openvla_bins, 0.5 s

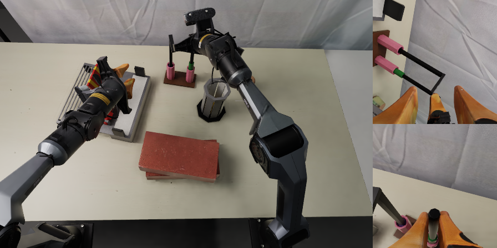R 26 -267 792, -24 -41 88, 96 -24 16, 13. L -166 -140 704, 28 -64 72, -25 -77 -59, 39. Camera 847, 5 -41 -91

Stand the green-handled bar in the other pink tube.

127 139 151 129 128 127 87 141 147 130 102 134 134 84
